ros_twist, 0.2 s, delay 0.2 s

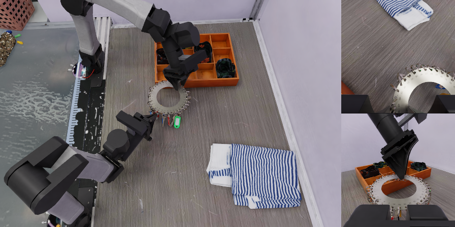R 258 7 87, 60 80 -5, 80 -60 0, 1. L 355 119 109, 31 -51 -80, -77 -63 10, 27. Camera 291 -361 832, 3 45 -89, 100 -7 0

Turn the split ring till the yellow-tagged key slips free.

right_twist: {linear: {x: 0.000, y: -0.007, z: -0.004}, angular: {x: -0.01, y: 0.01, z: 0.00}}
right_gripper: {position: 0.000}
left_twist: {linear: {x: 0.011, y: 0.001, z: -0.021}, angular: {x: -0.13, y: 0.04, z: 0.03}}
left_gripper: {position: 0.000}
